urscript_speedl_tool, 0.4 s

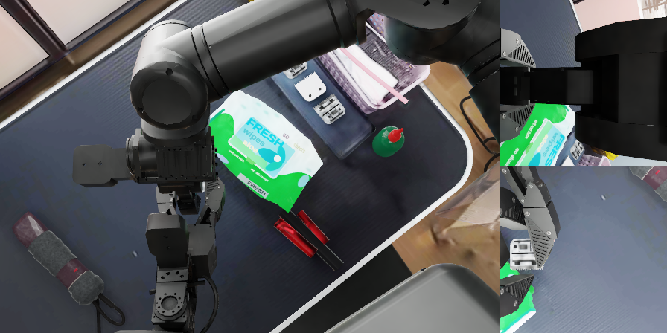R -93 836 133, -1 100 0, -4 0 100, 59. L -92 838 138, -3 58 82, 100 0 4, 45. Camera 960, 0 98 18, 100 0 0

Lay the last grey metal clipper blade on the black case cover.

speedl(in_tool([0.001, 0.001, -0.002, 0.00, 0.00, 0.00]), a=5) # right
rq_move(115) # right
speedl(in_tool([0.018, 0.000, -0.014, 0.00, 0.00, 0.00]), a=5) # left
rq_move(165) # left
